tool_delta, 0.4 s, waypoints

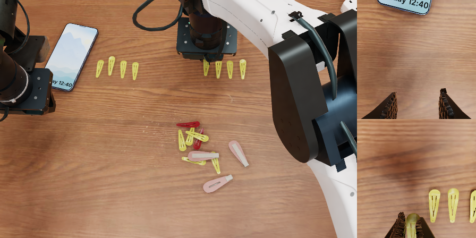R 17 654 452, 1 98 18, 100 0 -7, 12. L -270 600 325, 0 99 16, 100 1 -6, 36. Camera 699, -5 90 44, 100 6 0

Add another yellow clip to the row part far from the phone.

R508499504500501499488 L499499500500500500499
